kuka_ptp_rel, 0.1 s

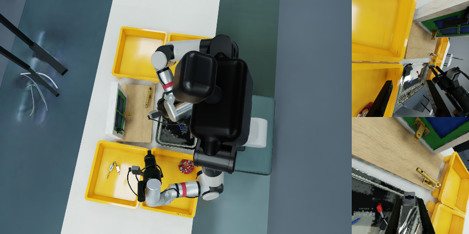R joints -94 -21 101 -111 -39 97 1, 261 -31 112, 49 -19 -85, 43 -80 42, 24. L joints -11 23 29 -111 71 97 76, 269 247 144, 23 -67 -71, 24 -67 70, 63. Camera 127 276 1457, 3 -20 -98, -99 -14 0

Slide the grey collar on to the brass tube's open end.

R: PTP_REL {A1 1.97, A2 0.53, A3 -0.01, A4 1.81, A5 4.46, A6 0.17, A7 2.17}
R: GRIP(0.0)
L: GRIP(62.5)
